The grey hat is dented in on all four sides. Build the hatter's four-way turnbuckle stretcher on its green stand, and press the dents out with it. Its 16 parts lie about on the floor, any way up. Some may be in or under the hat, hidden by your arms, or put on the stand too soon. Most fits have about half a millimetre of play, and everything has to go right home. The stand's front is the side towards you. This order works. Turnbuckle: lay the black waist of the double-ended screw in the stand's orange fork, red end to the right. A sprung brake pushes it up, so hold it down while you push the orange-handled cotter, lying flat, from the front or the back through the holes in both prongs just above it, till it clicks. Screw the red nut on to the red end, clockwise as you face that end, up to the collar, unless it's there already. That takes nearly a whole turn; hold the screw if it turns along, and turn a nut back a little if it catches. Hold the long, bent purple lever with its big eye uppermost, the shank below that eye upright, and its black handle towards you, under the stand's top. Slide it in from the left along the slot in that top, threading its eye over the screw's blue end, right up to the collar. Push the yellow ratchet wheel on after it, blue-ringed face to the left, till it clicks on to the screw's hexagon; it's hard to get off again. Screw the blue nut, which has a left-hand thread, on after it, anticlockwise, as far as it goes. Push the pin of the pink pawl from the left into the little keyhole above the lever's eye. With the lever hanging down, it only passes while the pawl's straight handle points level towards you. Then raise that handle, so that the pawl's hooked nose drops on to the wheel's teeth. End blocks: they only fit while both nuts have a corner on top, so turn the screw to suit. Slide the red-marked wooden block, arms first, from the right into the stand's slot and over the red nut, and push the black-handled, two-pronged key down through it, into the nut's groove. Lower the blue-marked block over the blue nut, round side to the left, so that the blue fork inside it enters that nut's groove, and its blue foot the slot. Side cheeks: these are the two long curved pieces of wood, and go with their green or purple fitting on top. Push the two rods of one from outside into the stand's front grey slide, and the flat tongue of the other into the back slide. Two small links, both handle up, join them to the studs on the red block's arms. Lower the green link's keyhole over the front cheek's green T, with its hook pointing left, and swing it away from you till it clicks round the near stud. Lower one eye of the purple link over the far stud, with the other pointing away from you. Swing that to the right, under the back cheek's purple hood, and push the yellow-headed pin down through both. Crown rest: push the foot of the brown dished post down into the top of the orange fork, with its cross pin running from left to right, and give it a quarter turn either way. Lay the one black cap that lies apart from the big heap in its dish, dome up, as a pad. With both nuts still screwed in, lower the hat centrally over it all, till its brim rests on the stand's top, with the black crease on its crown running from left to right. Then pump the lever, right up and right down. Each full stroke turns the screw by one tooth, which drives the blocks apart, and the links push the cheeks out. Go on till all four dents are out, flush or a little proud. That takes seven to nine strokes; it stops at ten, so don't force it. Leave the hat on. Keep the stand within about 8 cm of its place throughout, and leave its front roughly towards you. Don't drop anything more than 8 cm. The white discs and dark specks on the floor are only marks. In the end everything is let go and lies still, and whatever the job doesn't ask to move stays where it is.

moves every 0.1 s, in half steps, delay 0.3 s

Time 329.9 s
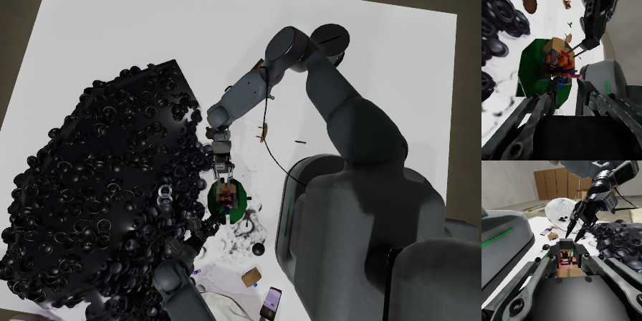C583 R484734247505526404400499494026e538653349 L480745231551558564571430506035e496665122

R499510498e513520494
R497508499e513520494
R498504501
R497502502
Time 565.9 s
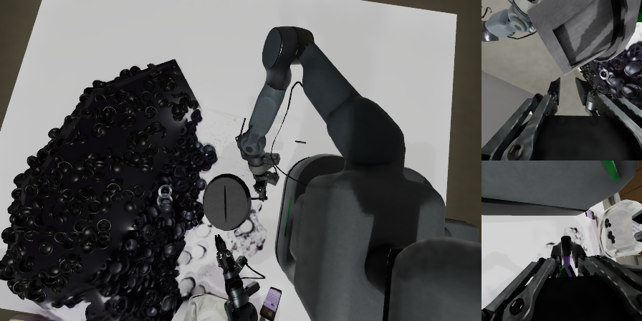C583 R525767240515563424466431436018e534648349 L475733209465508593456586476029e497642105

R472548497497500537490
R467548497497500537490
R465546496497500537490
R460542497497500537490
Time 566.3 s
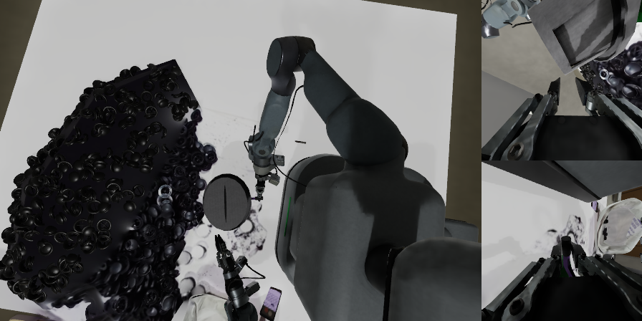C583 R520778239497564423487423437017e537655347 L475733209465508593456586476029e497642105

R458540498497502537490
R466530498498502530490
R473522498499500522490
R493504500500500504490
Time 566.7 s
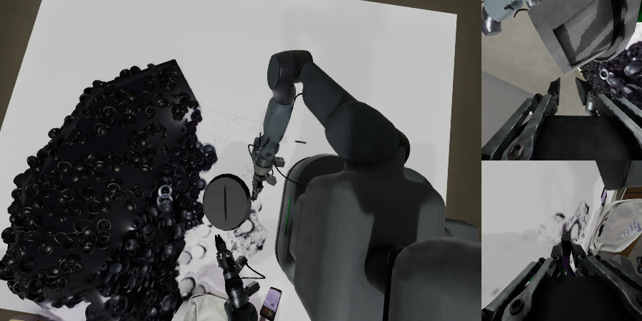C583 R513787239479559422509422439017e538663342 L475733209465508593456586476029e497642105

R514488500500500486490
R530472502501500471490
R538462504504500465490
R540454503503500463490
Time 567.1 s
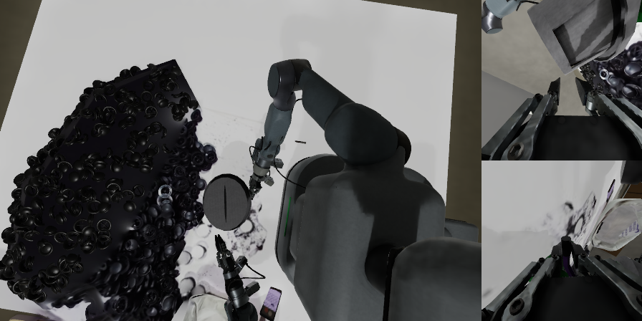C583 R510790238474556421516422439018e538667339 L475733209465508593456586476029e497642105

R539450501501500461490
R533448500501498461490
R530448502503498463490e507466522
R525444503503500463490e507468519
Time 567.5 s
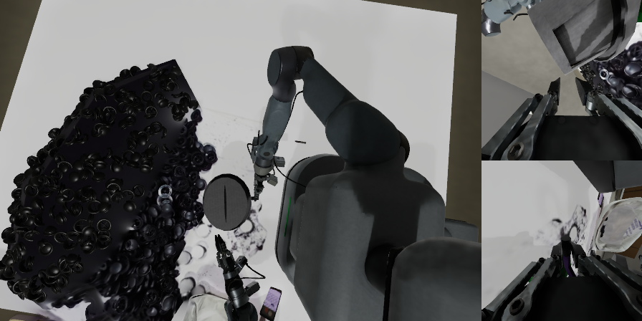C583 R517783239489562422495422438018e537659345 L475733209465508593456586476029e497642105

R523442499503500463490
R517442501501498464490
R513442501501498464490
R508454502502498473490
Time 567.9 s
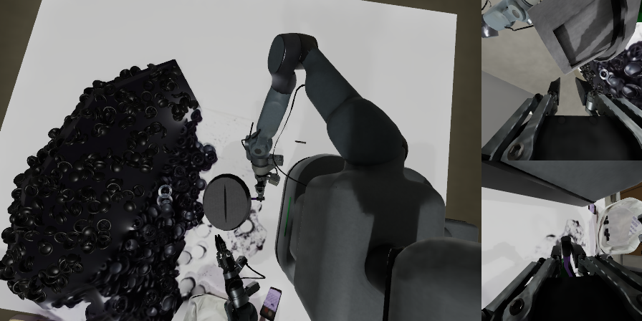C583 R524772239508564423473427437018e537652349 L475733209465508593456586476029e497642105

R504466502503498482490
R500492500501500497490
R497516499500500514490
R491536496498500527490
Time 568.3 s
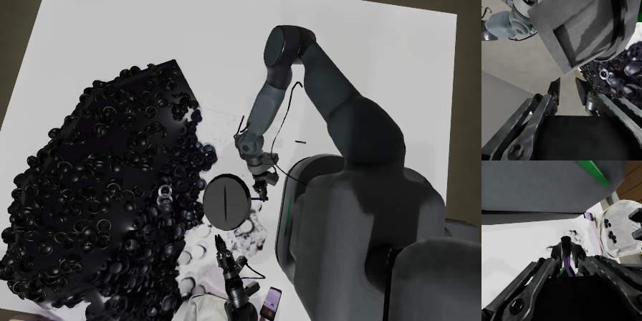C583 R526762240523561424457437436018e535648350 L475733209465508593456586476029e497642105

R488548496496500535490e510520494
R482552495495502536490
R481552496497502537490
R475550497497502537490
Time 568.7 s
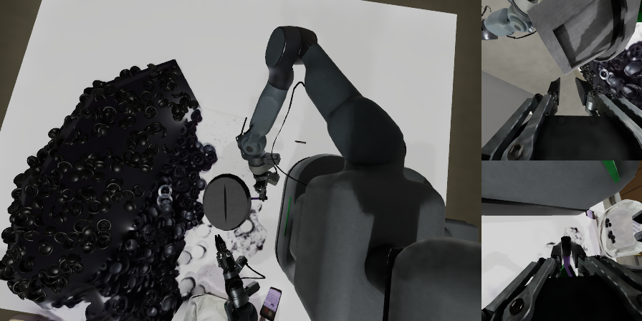C583 R525767240515564424466431435018e536649350 L475733209465508593456586476029e497642105

R472548497497500537490
R467548497497500537490
R467540497498500534490
R477526498498500523490
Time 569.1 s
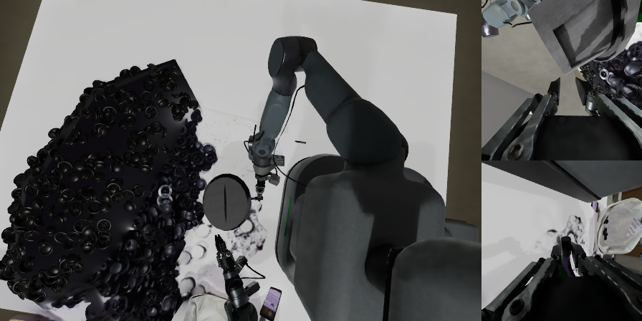C583 R521778239497564423487423437018e538655347 L475733209465508593456586476029e497642105

R480518498497502518490e511524488
R477518498498500520490
R479518497499500517490
R482514497499500513490
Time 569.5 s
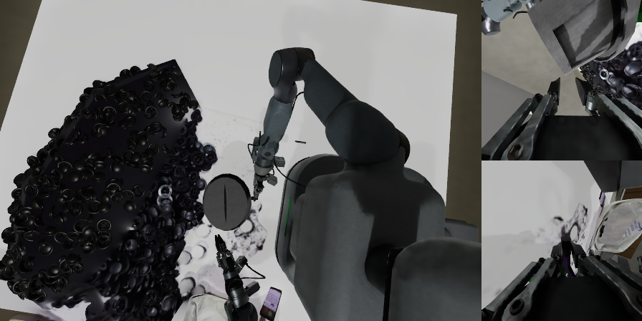C583 R515785239483561422503422438018e539662343 L475733209465508593456586476029e497642105

R486510497499500510490
R486508500499500510490
R487508499499502510490
R487508499499502510490
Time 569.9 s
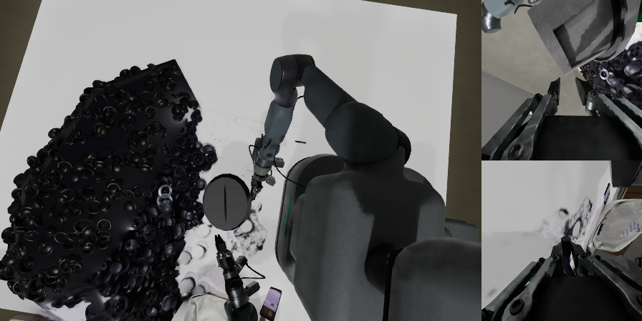C583 R512789239477558422512422439017e540666341 L475733209465508593456586476029e497642105

R489506498498500508490
R490504499499500506490
R493502500
hold
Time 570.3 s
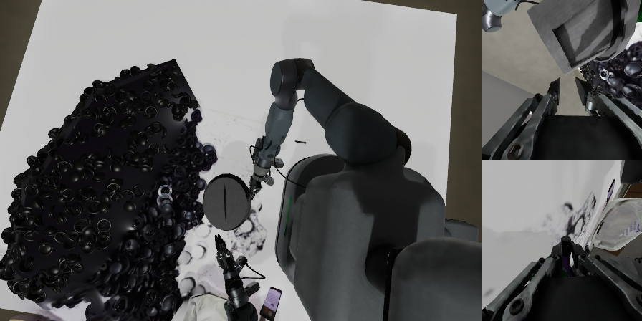C583 R509790238472556422517423439017e540668339 L475733209465508593456586476029e497642105

hold
hold
R507492500500500493490
R517484501502500485490
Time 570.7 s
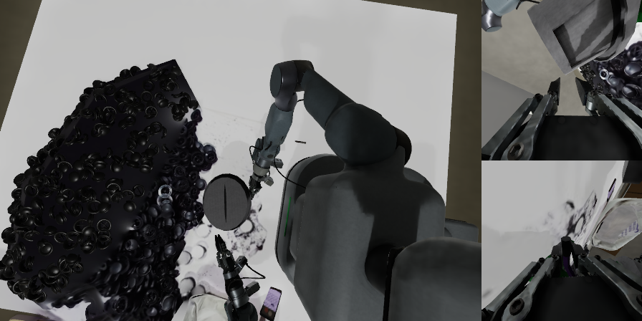C583 R509791238472555421518423439017e540668339 L475733209465508593456586476030e497642105

R530470502502500473490
R539460501501500464490
R539454501503500463490
R537452503503498463490
R534448502501498461490
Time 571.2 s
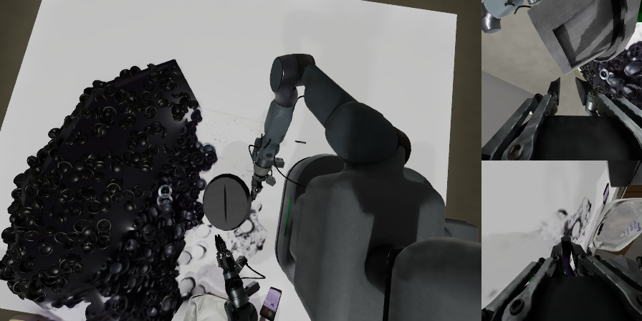C583 R514787238480559422506421439017e540664342 L475733209465508593456586476030e497642105

R530446502501500461490
R525444503503500463490
R523444502503498463490
R515444502503498463490
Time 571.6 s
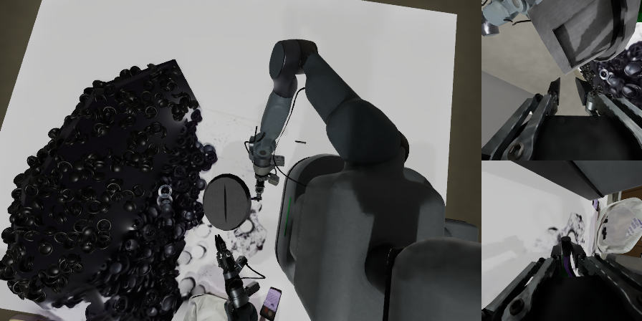C583 R521777239499563423484423438018e539656347 L475733209465508593456586476030e497642105

R514444503502498466490e492476510
R508454502502498473490e492482505
R504464502502500480490
R498494501500498500490
